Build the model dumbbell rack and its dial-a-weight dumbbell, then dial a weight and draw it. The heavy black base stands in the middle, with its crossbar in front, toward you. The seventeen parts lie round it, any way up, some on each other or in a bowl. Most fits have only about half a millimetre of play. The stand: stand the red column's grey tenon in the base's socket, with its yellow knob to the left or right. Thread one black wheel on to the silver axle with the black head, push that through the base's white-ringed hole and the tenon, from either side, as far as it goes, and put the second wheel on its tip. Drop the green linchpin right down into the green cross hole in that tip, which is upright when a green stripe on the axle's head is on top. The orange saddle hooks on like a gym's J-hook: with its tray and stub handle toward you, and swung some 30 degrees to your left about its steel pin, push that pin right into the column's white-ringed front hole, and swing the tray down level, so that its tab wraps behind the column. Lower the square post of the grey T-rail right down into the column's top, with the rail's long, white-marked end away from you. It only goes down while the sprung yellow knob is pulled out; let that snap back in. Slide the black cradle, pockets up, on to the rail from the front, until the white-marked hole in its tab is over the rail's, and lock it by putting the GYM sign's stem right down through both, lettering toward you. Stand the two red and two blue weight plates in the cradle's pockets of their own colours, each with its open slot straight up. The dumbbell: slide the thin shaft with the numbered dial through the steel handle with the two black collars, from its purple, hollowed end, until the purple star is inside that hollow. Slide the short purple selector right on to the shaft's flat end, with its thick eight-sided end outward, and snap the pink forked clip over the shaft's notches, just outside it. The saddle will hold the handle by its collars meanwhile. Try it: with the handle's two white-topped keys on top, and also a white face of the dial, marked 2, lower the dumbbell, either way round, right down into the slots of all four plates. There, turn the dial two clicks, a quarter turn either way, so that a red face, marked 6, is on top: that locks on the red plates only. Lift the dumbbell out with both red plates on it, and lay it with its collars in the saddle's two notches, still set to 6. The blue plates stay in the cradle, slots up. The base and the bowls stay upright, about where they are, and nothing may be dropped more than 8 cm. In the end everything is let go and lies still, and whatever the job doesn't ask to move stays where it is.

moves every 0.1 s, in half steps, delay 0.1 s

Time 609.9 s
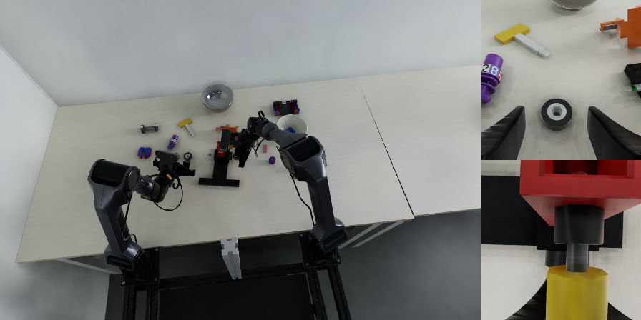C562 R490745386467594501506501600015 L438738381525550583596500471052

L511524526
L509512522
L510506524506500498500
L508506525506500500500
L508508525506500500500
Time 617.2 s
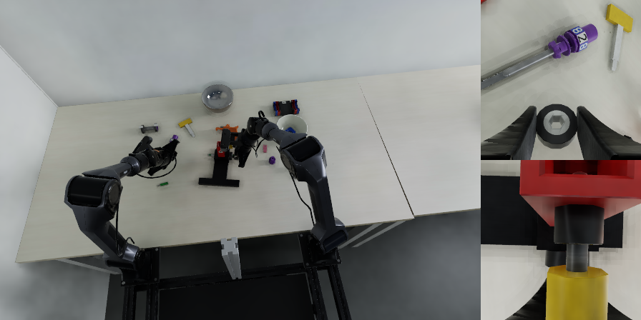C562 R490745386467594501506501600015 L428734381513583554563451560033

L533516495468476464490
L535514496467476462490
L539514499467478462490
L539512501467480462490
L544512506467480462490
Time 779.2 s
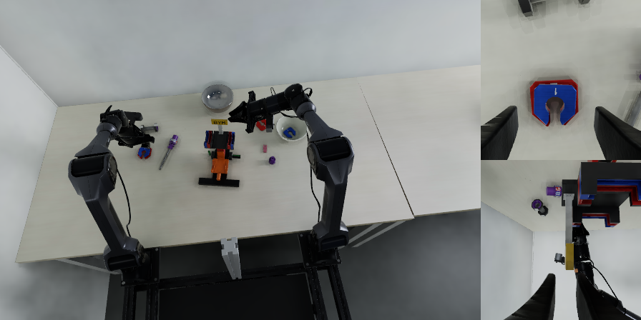C562 R487694396413548505494499400016 L394735392503598518600499490064

hold
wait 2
L501510502
L500522504
L500534506
L502540510503502501500
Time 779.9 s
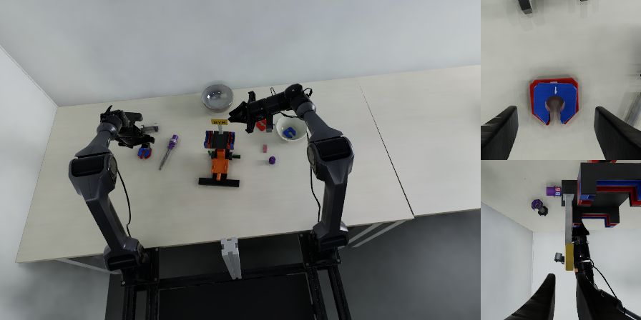C562 R487694396413548505494499400016 L394736392503599517600499490064

L501532508
L502530506
L502528504
L501528502
L500522500
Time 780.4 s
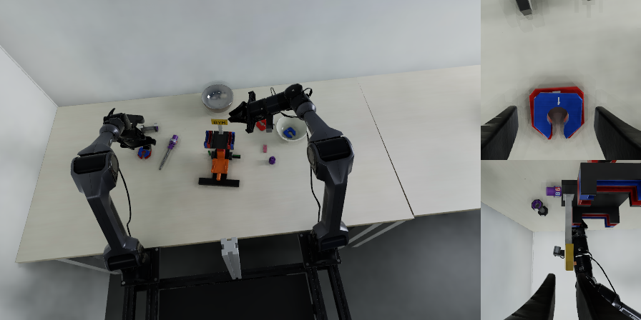C562 R487694396413548505494499400016 L394741393502598518599499490064

L502522499
L503524501
L503526501
L503526501
L503520501
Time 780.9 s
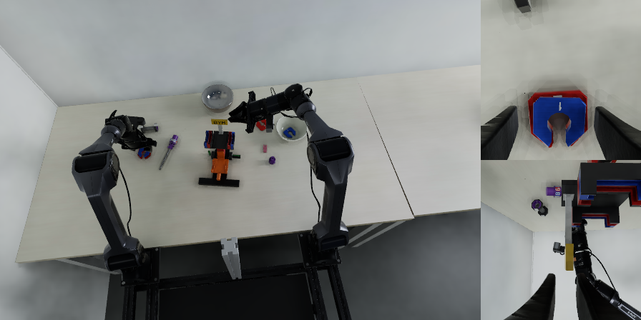C562 R487694396413548505494499400016 L393744394502598518599500490064

L503514501
L502510499
L502508499
L502508499
L502508499
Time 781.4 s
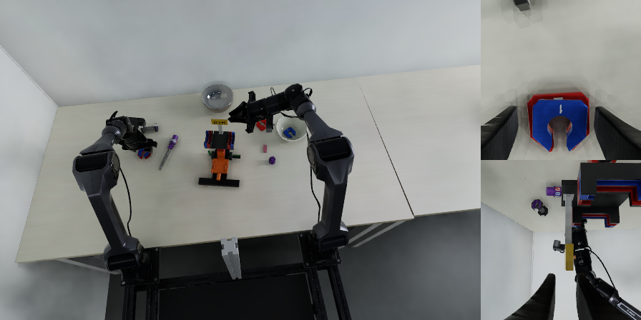C562 R487694396413548505494499400016 L393745394502598518599500490064

L502506499
L502504499
hold
hold
L503500501499500498460
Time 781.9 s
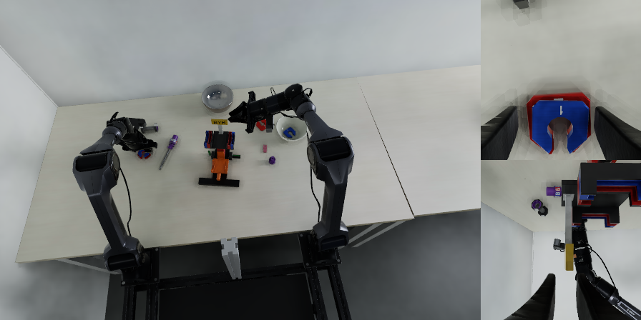C562 R487694396413548505494499400016 L393746394502598518599500490064

L503500501499500498460
L503500501500500500460
L502498499500500500460
L502498499500500500460
L502498499500500500460
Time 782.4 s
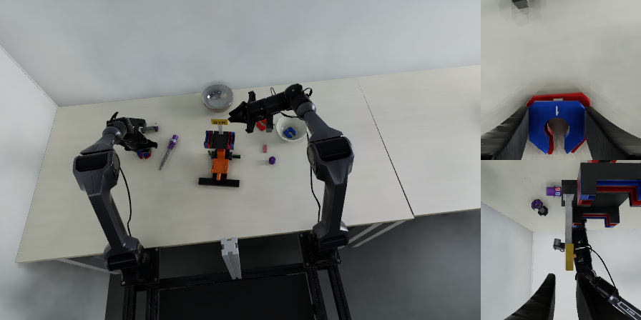C562 R487694396413548505494499400016 L393746394502598518599500489045

L502498499
L503500501
L502500499
hold
R497472488509500501500 L500488500
R493446477518500501500 L500478500
R489424468525500503500 L500470500
R490440476520498502500 L499468503
R480444472523498504500 L499462503
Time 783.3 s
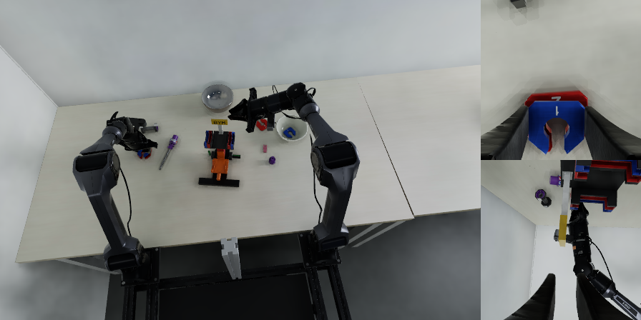C562 R487684392412547510493509401016 L394745393502599517599499489045

R472442468528498504500 L497458503
R468438465529498503500 L497456503
R464434465534498503500 L524452505504486494490
R464436465536500504500 L549448504504476490490
R466446469534500503500 L560450504505472487490
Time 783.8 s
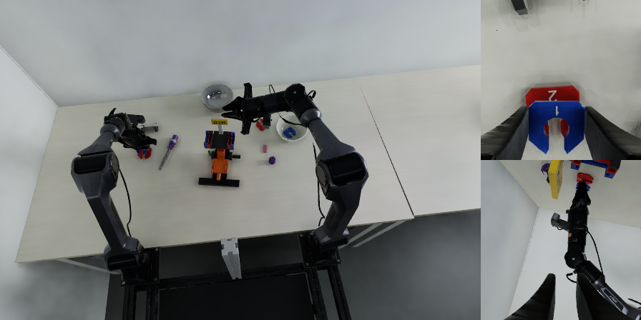C562 R482672385411543518494528404016 L397738393503598518600498494045

R466446469536500504500 L569450500507468484490
R466446469536500504500 L571452495506466482490
R469450472534502503500 L563458491504468483490
R470450469534502503511 L567458490501468482490
R469450467536502504511 L570456486501468480490
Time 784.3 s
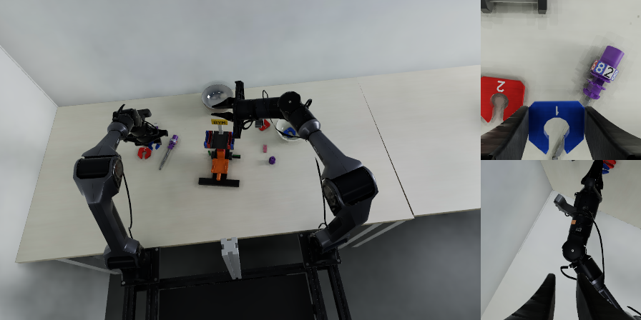C562 R476663379411537526494547412018 L410731394508597522599489512045

R473456470534502503507 L563460485501470480490
R474454468536504503500 L565458480501470480490
R475454465538504502500 L568456476498468479490
R479458470534504503500 L563460479499470481490
R483458468536506503500 L566458475498470479490
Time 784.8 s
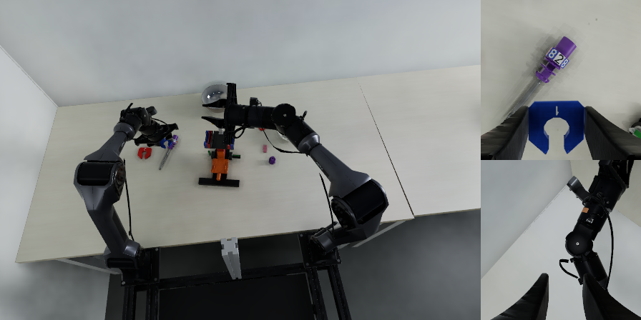C562 R471654372411528535492567426026 L424723391515596525592477532045

R486458465538508502500 L567458473498468479490
R486462467535508501500 L558462474496472480490
R490462465535508501500 L561460470495472478490
R494464464536510498500 L564458465493470477490
R498470468532510498500 L556462468494472481490
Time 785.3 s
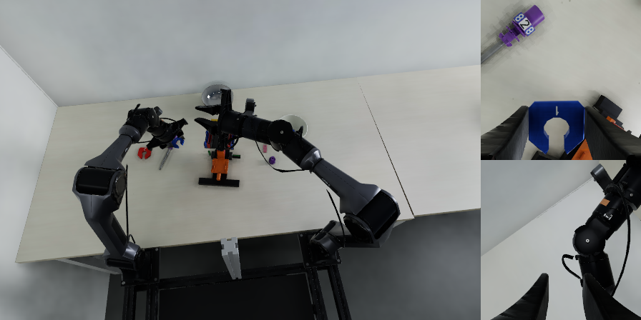C562 R468646363412516545488583446026 L438715386523593528579465551045

R503474466533512497500 L559462465492472480490
R507478465536514494500 L559460460491470478490
R509482468532514493500 L554464463492474480490
R513488469531516492500 L554462458491472478490
R519496468534518488500 L557460455488472477490
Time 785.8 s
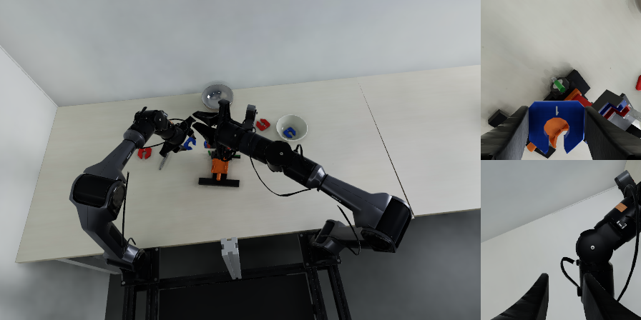C562 R469642356416509553487592463026 L450709380530591529564459565045

R517498473531516487500 L550464458490474480490
R522506476532516483500 L551464455487474479490
R526512474530516479500 L551462451486472477490
R525516477527516480500 L545466456487476479490
R527524480525516477500 L545464451485474478490
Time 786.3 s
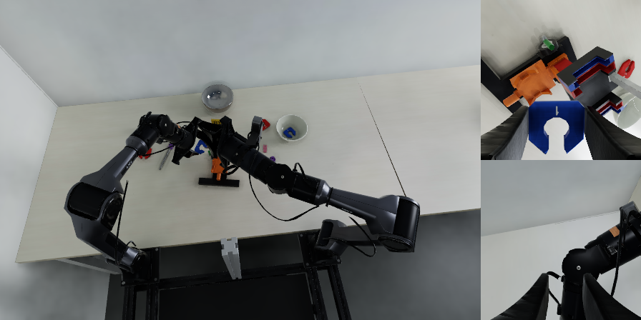C562 R473644349422506563494598483026 L461702372537589528544456578045

R531532481524518473500 L547464446482474477490
R525528483521514476500 L540468451485478480490
R528534484521514472500 L541466447483476479490
R530542483522514469500 L543464441480474478490
R525536488519512473500 L535468449482478482490
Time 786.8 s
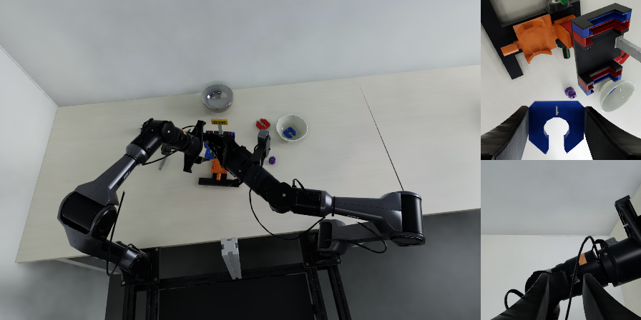C562 R479650345430509571509600496026 L470696363545586527525460588045

R526542489520512470500 L535468442479478481490
R525548488520510466500 L537466437478476479490
R521542489518508471500 L531472444480480482490
R523550488519508466500 L519480466487486488490
R525558488521508461500 L505490485494494496490
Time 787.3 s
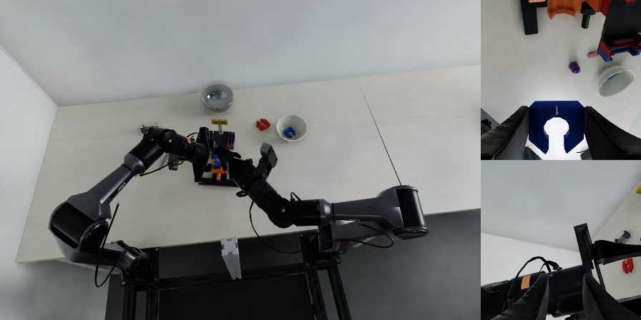C562 R484660342437514576529596506026 L478690352552582523506469595045

R526570489521508457500 L498496494
R521572493519506457500 L496496495
R513562495515504463500 L496496495
R507552495513502469500 L496496495
R505544496511502474500 L497498497
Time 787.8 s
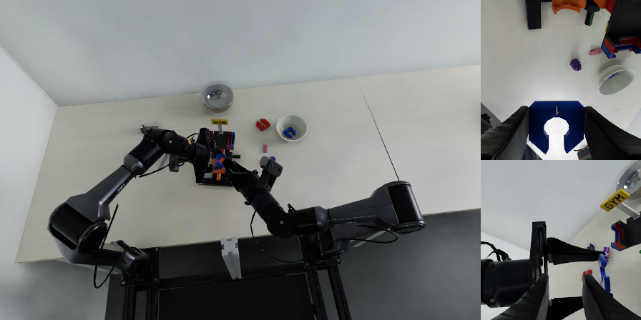C562 R489672341444520580551585514026 L479689351552582523504471596045

R504538498511502478500
R502532499508500482500
R502528499507500484500
R499524498507500484500
R499524498507500484500
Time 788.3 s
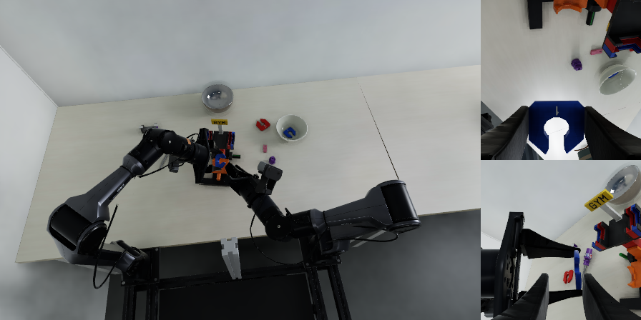C562 R491679341447524582560579516026 L479689351552582523504471596045

R499522498507500486500
R499522498507500486500
R499516498506500489500
R497510499505500491500
R497506499506498493500
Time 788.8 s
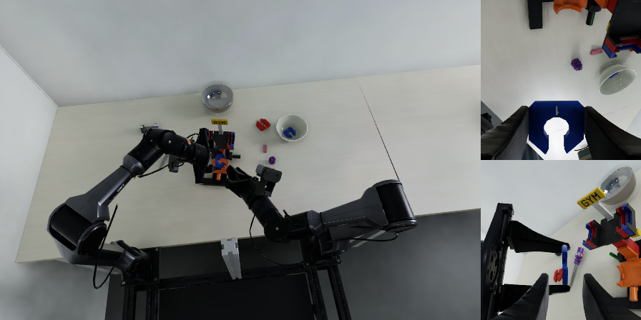C562 R491681340448525582563575517026 L479689351552582523504471596045

R497504499506498493500
R496504500504500494500
R496502500504500494500
R496500500505500496500
R496498500
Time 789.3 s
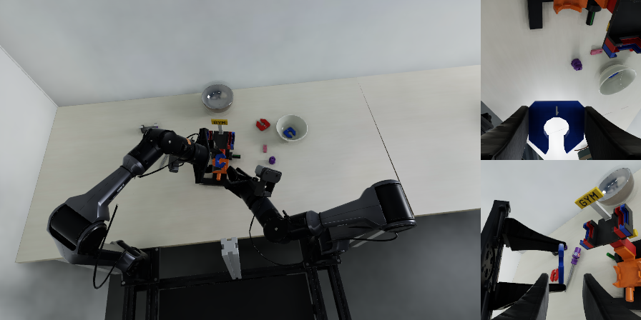C562 R491683340449526582565574517026 L479689351552582523504471596045

R497498499
R497496499
R497496499
hold
R491498510
R484500519
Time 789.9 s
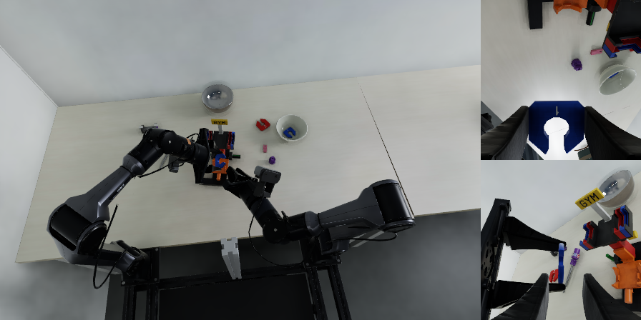C562 R491683340449525583566573519026 L479689351552582523504471596045

R480504525
R476508527
R482506518
R485506515
R488506513
